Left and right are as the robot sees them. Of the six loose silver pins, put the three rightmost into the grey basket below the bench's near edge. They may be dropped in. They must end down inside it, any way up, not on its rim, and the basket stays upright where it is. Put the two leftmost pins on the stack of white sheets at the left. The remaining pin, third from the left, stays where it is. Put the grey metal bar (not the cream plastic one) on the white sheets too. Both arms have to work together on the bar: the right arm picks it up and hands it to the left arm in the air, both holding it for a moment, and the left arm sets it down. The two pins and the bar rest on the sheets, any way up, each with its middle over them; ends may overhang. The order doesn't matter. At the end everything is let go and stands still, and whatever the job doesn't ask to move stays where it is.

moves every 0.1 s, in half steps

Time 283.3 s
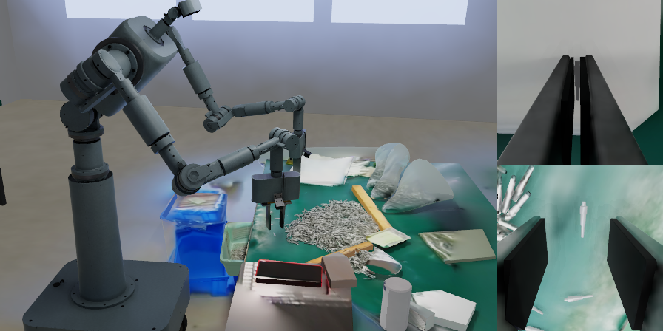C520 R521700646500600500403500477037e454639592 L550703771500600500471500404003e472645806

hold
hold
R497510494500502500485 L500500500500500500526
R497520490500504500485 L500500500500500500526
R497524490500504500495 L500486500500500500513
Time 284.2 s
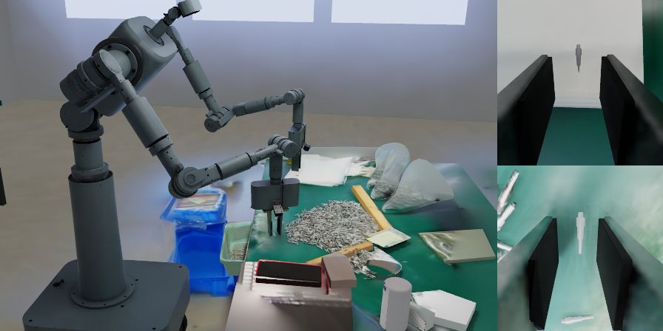C520 R520706645500600501402500479023e452641592 L549694771500600500471500404028e473645803

L504476498
L502490500
hold
hold
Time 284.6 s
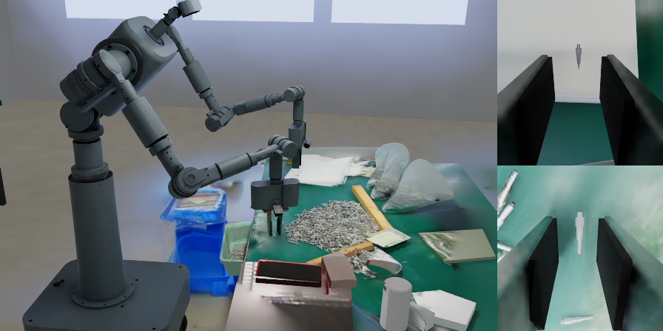C520 R520706645500600501402500479023e452641592 L549692771500600500471500404028e474644803

hold
R500502500
R500504500
R500506500
R500506500
R500504500
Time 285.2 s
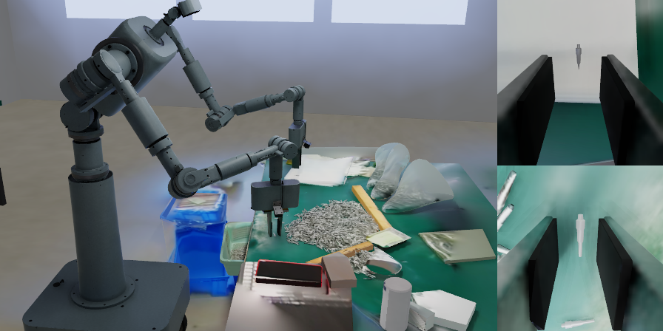C520 R520706645500600501402500480023e452641592 L549692771500600500471500404028e474644803

R500500500
hold
hold
R498498500
R498496500
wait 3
R500500500500500500477
R500500500500500500477
R500500500500500500494
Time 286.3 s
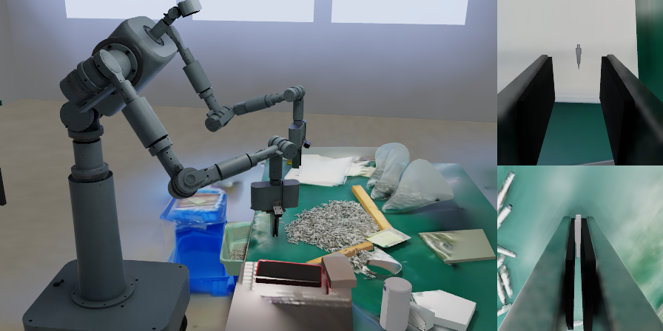C520 R520706645500600501402500480003e452641592 L549692771500600500471500404028e474644803

hold
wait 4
R496482500500496500499
R490466503500494500499
R452470523500478500499
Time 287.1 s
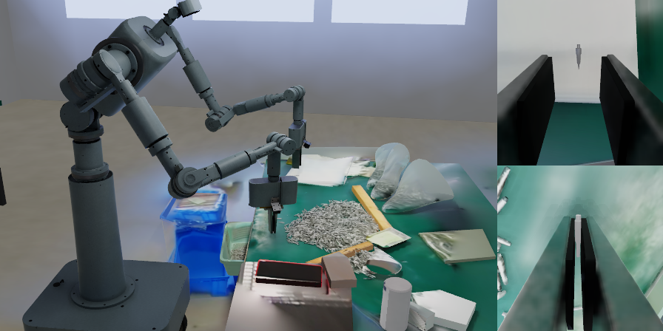C520 R517702646500600500403500475003e451641591 L549692771500600500471500404028e474644803

R414480541500460500499
R396492547500450498499
R389502550500444498499
R413534537500442500499
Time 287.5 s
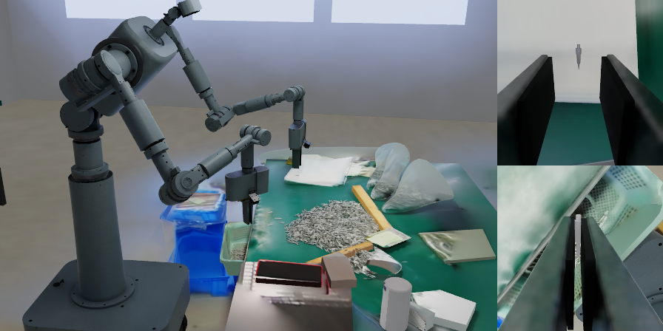C520 R496702656501600500420501439003e446644587 L549692771500600500471500404028e474644803

R446562524500444502499
R473556509498454500499
R492540499500462500499
R498520498500478500499
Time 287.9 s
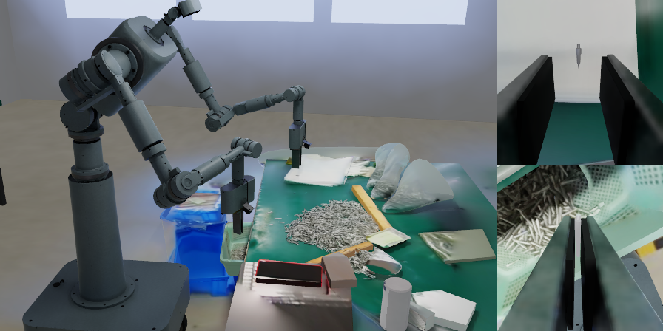C520 R490712658500600500445500417003e443645585 L549692771500600500471500404028e474644803

R500504498
hold
hold
R500500500500500500526
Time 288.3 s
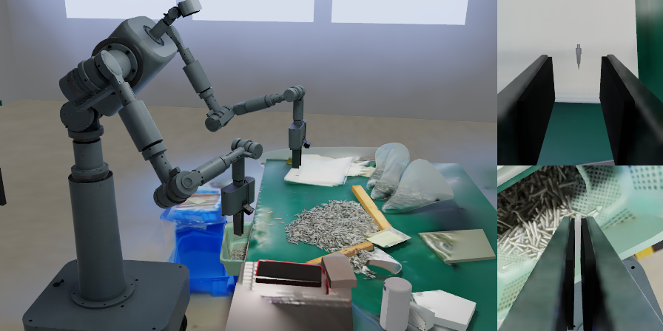C520 R490713657500600500445500416009e444644585 L549692771500600500471500404028e474644803

R500500500500500500526
R500500500500500500512
hold
hold
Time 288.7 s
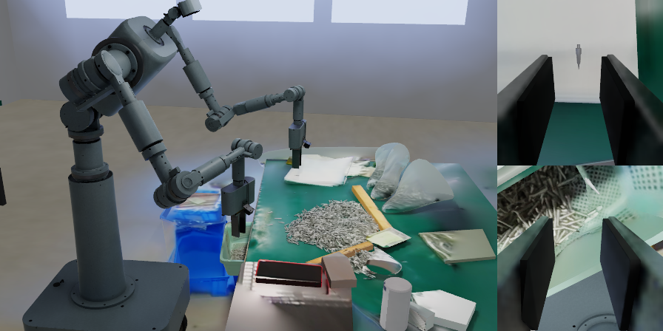C520 R490713657500600500445500416028e444644585 L549692771500600500471500404028e474644803

hold
R500490500
R500480500
R504460500500486500500
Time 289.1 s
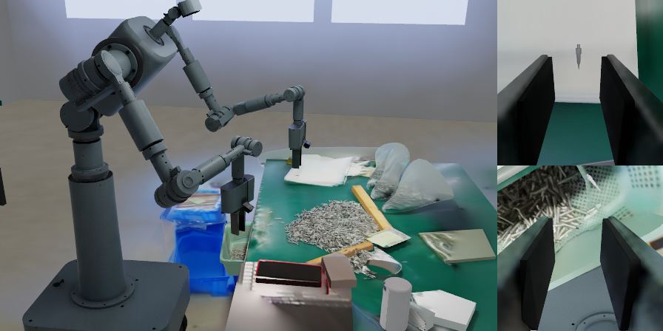C520 R490709658500600500448500415028e445643584 L549692771500600500471500404028e474644803

R508440501500470500500
R533442505500458500500
R551452507500450500500
R569472509500446498500
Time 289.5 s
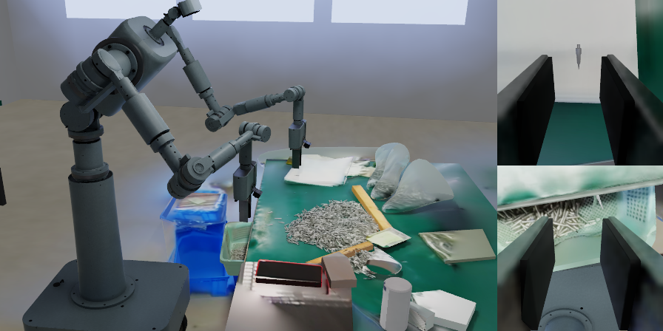C520 R498698658500600500479500402028e455636585 L549692771500600500471500404028e474644803

R582488513500444498500
R576496512500444500500
R567502509500446500500
R551508505498452500500
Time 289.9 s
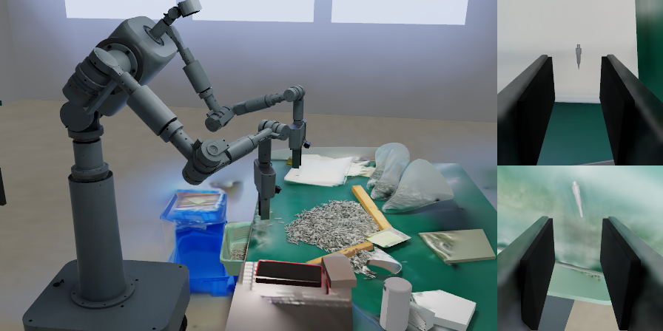C520 R513698661500600500522500403028e464628589 L549692771500600500471500404028e474644803

R537510506498458500500
R519510504500474500500
R506510501500488500500
R502508500
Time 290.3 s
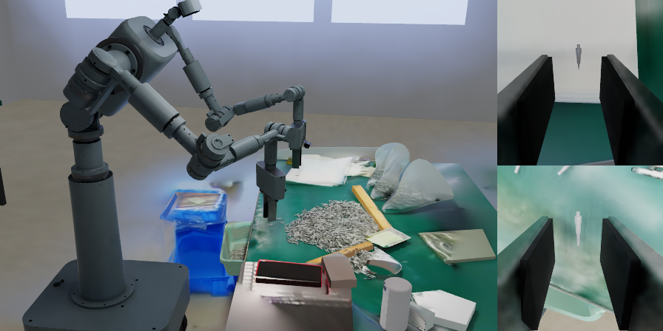C520 R517700661500600500539500408028e466625591 L549692771500600500471500404028e474644803

hold
hold
hold
R500512500500500500494
R498524498500500500494
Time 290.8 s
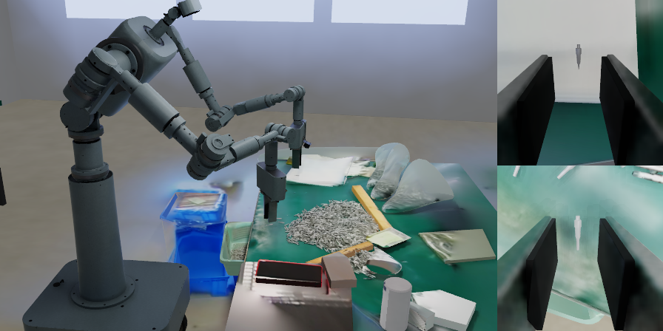C520 R517702662500600500539500408024e466626591 L549692771500600500471500404028e474644803

R498526498
R498526500
R498518500
R500510498
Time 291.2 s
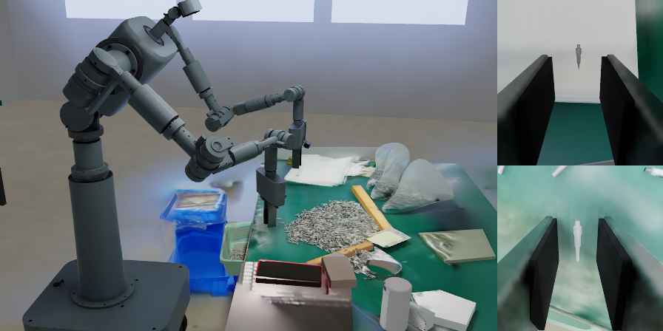C520 R517706661500600500539500408023e465627592 L549692771500600500471500404028e474644803

R500504500
hold
hold
hold
R500500500500500500477
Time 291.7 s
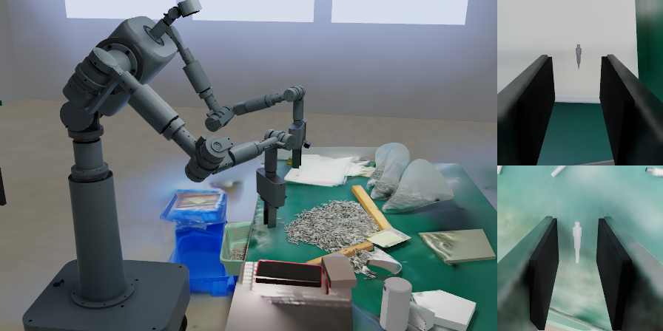C520 R517706661500600500540500408015e465627592 L549692771500600500471500404028e474644803

R500500500500500500477
R500500500500500500494
hold
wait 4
R498484500
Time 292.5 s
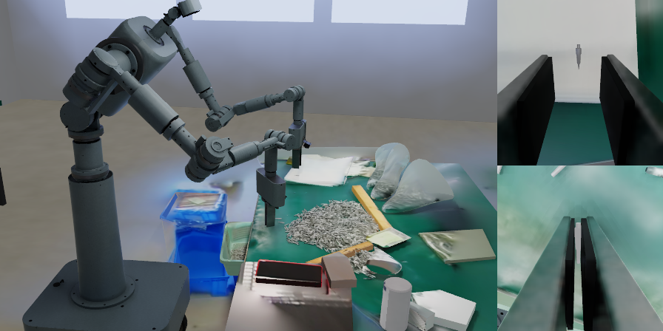C520 R517706661500600499540500408003e465627592 L549692771500600500471500404028e474644803

R494468501500502500499
R459468510502514500499
R423474516500524500499
R406490520500526498498
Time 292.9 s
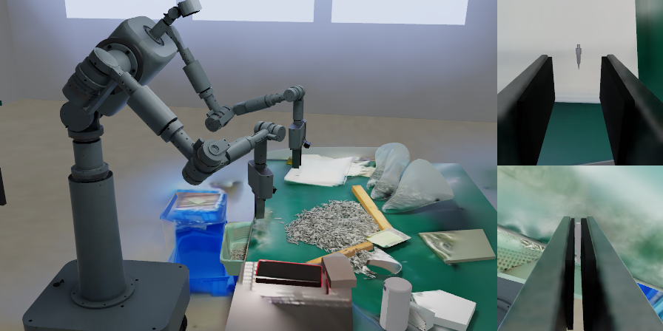C520 R506700664500600500527500404003e462630590 L549692771500600500471500404028e474644803

R394506523502528500498
R423536516502530500498
R457564509500530500499
R478554502498526502498
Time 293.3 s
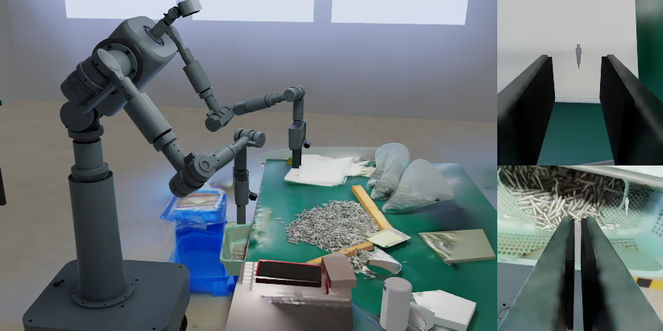C520 R491709667500600500505500400003e454638589 L549692771500600500471500404028e474644803

R492536501500522502499
R498518500500512500499
R498504500
hold
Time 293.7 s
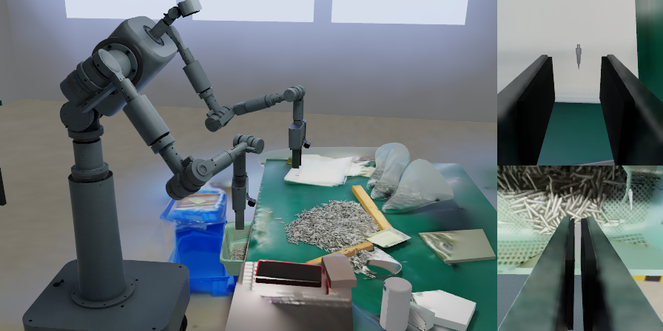C520 R491712667500600500498500400003e452640589 L549692771500600500471500404028e474644803

hold
hold
R500500500500500500526
R500500500500500500526
R498502500500500500512
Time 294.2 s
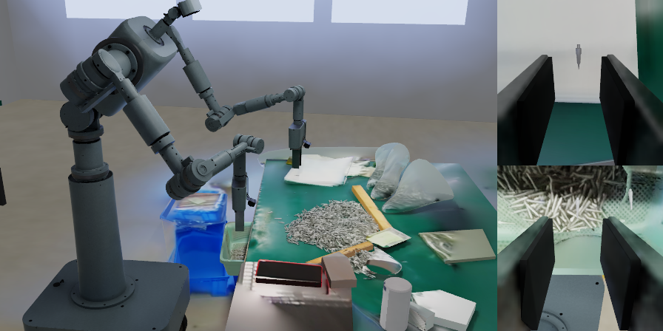C520 R491712667500600500498500400028e452640589 L549692771500600500471500404028e474644803

R500500500
hold
hold
R498484500
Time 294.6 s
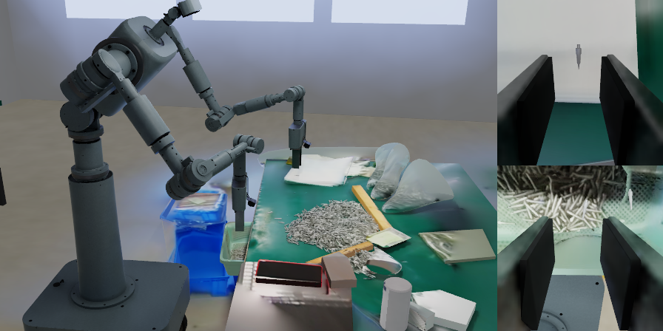C520 R491712666500600499497499400028e452639589 L549692771500600500471500404028e474644803

R500466500
R516442500500510500500
R534422500500520500500
R572446498500524498500
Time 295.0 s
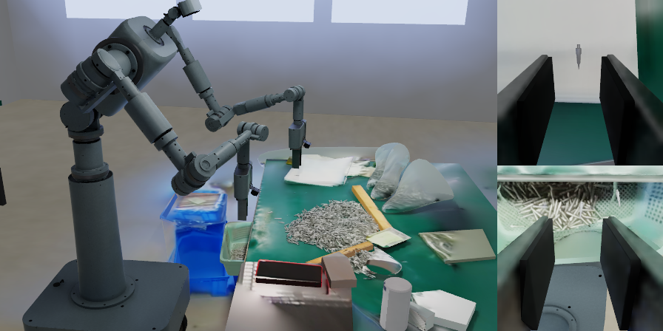C520 R496700666499600499487499401028e456636591 L549692771500600500471500404028e474644803

R607474501502528498500
R611488500500530500500
R608498499500532500500
R586506499500528500500
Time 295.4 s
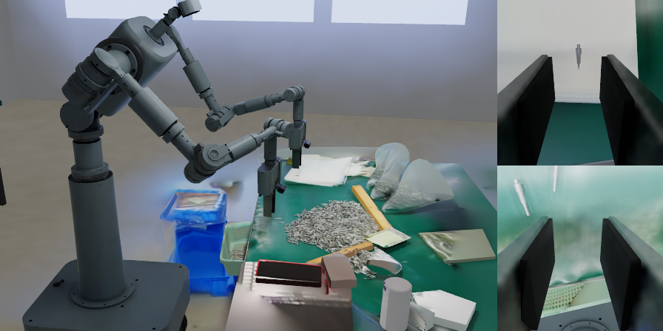C520 R519698666500600499465500406028e463631599 L549692771500600500471500404028e474644803

R568508499500526500500
R540512502500516500500
R514518501500508502500
R506508499
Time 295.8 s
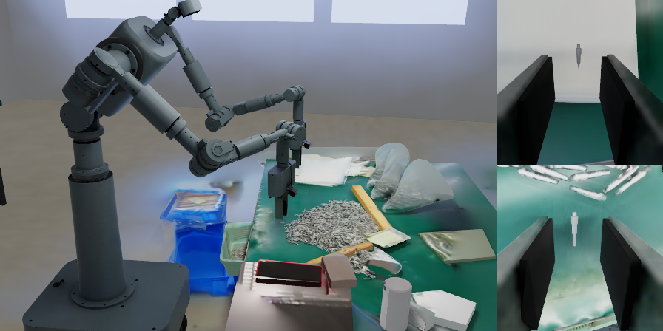C520 R527700666500600499455499410028e466629604 L549692771500600500471500404028e474644803

hold
hold
hold
R500512502500500500490
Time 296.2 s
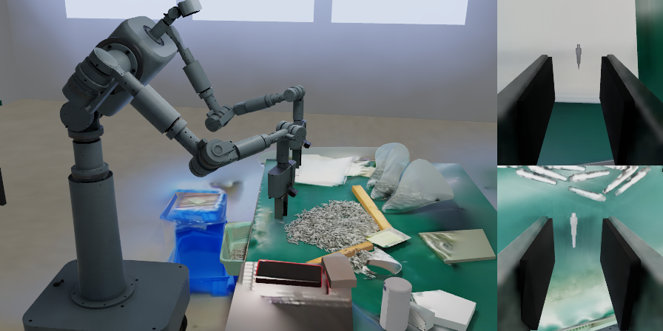C520 R527701666500600500455500411025e466629604 L549692771500600500471500404028e474644803

R500526504500500500490
R498526504
R498524502
R500516500
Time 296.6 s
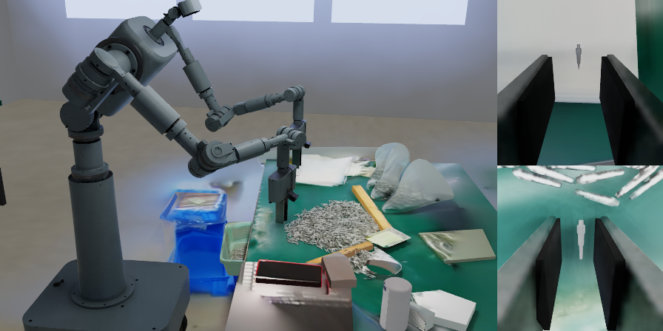C520 R527705667500600500454500411019e465630606 L549692771500600500471500404028e474644803

R498510500
R500504500
hold
hold
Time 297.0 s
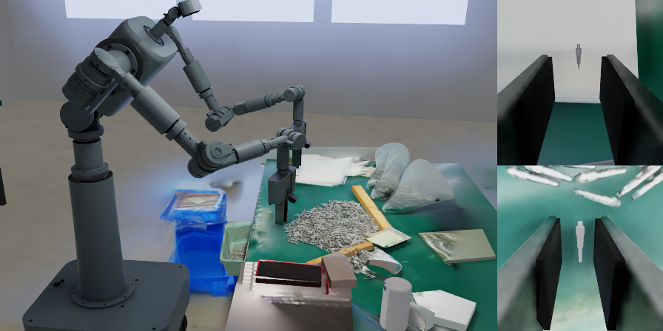C520 R527706667500600500454500411019e465630606 L549692771500600500471500404028e474644803

hold
R500500500500498500481
R500500500500498500481
hold
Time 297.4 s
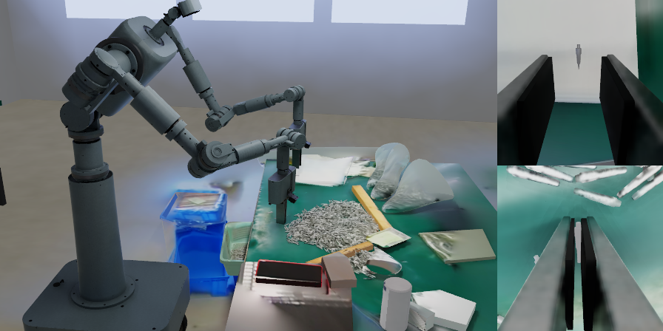C520 R527706667500600500455500411003e465630606 L549692771500600500471500404028e474644803

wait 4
R498486500
R494470501
R463470508500494498498
R431474515500488498498
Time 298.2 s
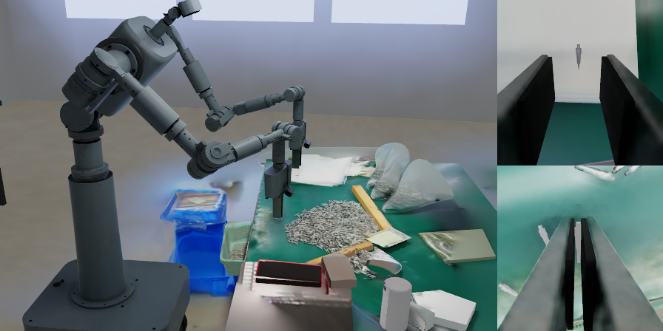C520 R522701669501600500458500409003e464631604 L549692771500600500471500404028e474644803

R406486520500484500498
R390496524500484500498
R392506523502482500498
R400512521502480500499
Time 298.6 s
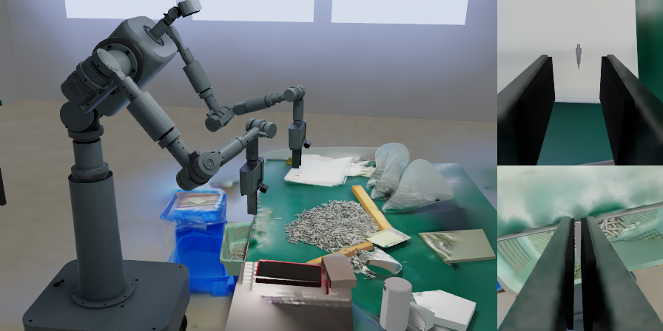C520 R499701673500600500471500404003e457638599 L549692771500600500471500404028e474644803

R433540511500482500498
R465562508500482500498
R484550502498484500498
R494534499498488502498
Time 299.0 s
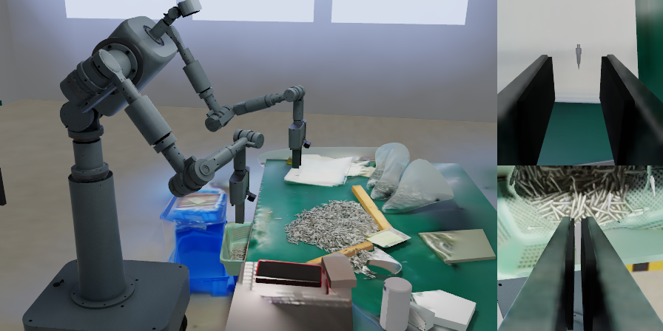C520 R491711674500600500483500401003e452641597 L549692771500600500471500404028e474644803

R498516500
hold
hold
hold
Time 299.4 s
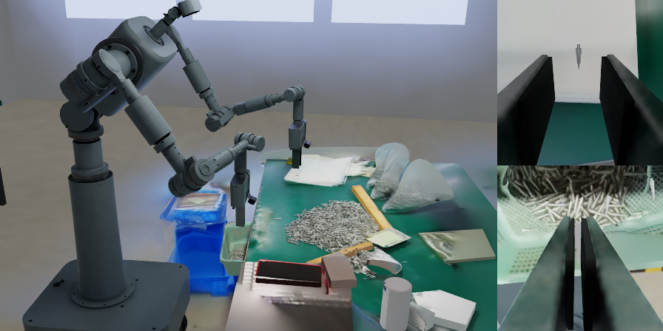C520 R491713674499600499484499401003e452641597 L549692771500600500471500404028e474644802

R500500500500500500534 L494500485500492500500
R500500500500500498534 L488500467500486500500
R500482500500500500519 L477500430500484500500
R500464500 L464500403500480500500
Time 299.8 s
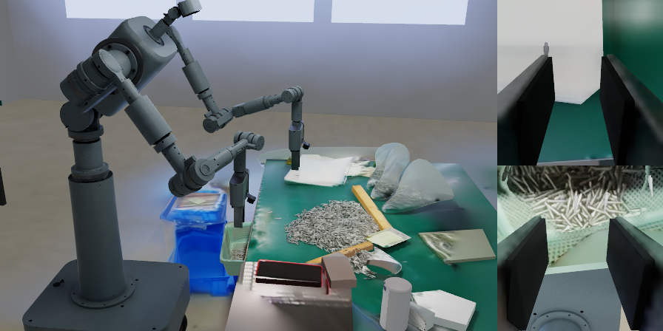C520 R491710674499600499485499401036e453641596 L546692761501600500483500401028e472645794

R503436492 L458500388500478500500
R508410483502498498500 L457500382498476500500
R519432448502494498500 L455500380498474500500
R527460415500492498500 L453500382500474500500
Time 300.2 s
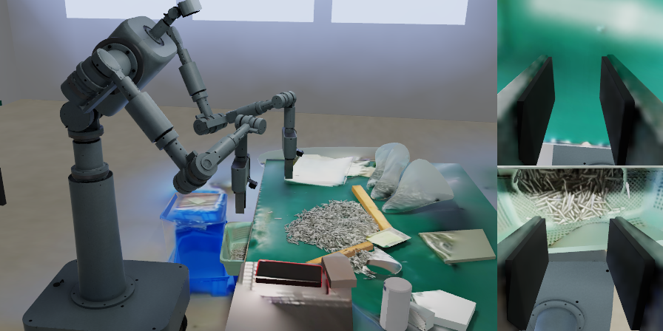C520 R493696667499600500488500401036e456636590 L537691736501600500503500400028e467645777

R533482390498490498500 L455500380500474500500e485490437
R535498378500490500500 L455500380498474500500e492484447
R535500376500490500500 L457500382500476500500
R535500370498490498500 L456504384500476500500
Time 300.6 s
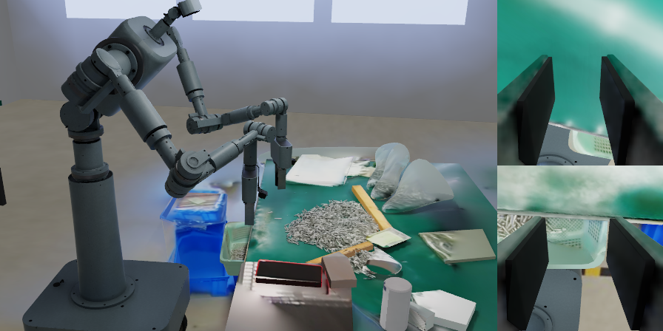C520 R500694641499600500497500400036e453630570 L527692710500600500524500403028e465642764

R533502370498488500500 L456510390500478500500e524474481
R533502372498488500500 L459516400500480500500e537466490
R533500376498490500500 L476524426502482498500
R533500376498490500500 L483532450502486500500
